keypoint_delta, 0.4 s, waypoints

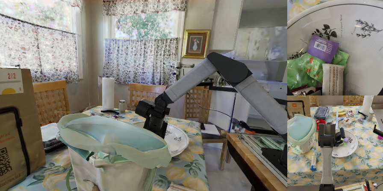R 56 370 614, -1 81 59, 96 17 -22, 56. Camera 405, 1 22 98, 100 -5 0

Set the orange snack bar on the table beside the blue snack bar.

R499498499502500499493500502
